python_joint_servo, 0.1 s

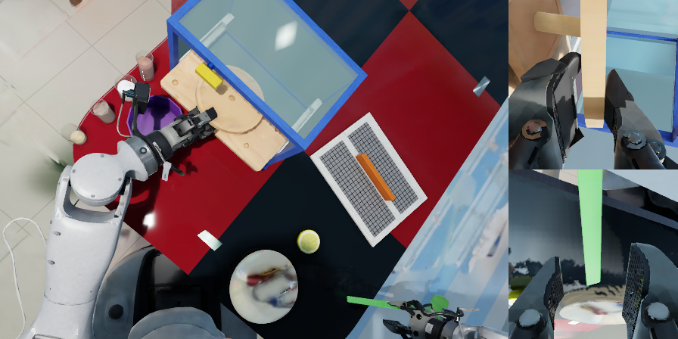R joints -79 29 -4 -100 105 2 35, 2 -539 69, 9 30 -95, -96 27 0, 39. L joints 77 -97 -76 -98 15 22 -44, 475 -55 203, 57 -78 -26, 15 -21 97, 12. Camera 297 3 846, 10 -22 -97, -2 -97 22
right.servo_j([-1.378, 0.510, -0.072, -1.751, 1.835, 0.039, 0.618])
right.gripper.move(0.039)
left.servo_j([1.349, -1.695, -1.318, -1.706, 0.269, 0.391, -0.767])
left.gripper.move(0.012)

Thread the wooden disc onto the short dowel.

right.gripper.move(0.038)
left.servo_j([1.347, -1.685, -1.312, -1.691, 0.250, 0.381, -0.750])
left.gripper.move(0.000)
